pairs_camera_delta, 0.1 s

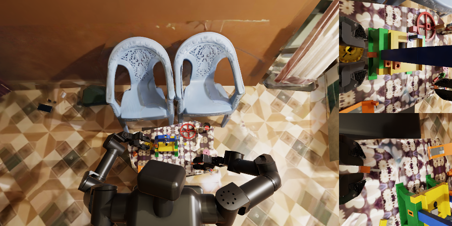R 182 373 1318, -64 26 72, 13 -89 44, 14. L -156 233 1344, 65 32 69, 1 90 -43, 28. Camera 1405, -1 -43 -90

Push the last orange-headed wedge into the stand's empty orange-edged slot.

R: position x=-21 y=-55 z=+22 rotation rx=+0.6 ry=-1.3 rz=-3.3 grip=-14 | L: position x=+0 y=+0 z=+0 rotation rx=+0.0 ry=-0.1 rz=+0.0 grip=+1
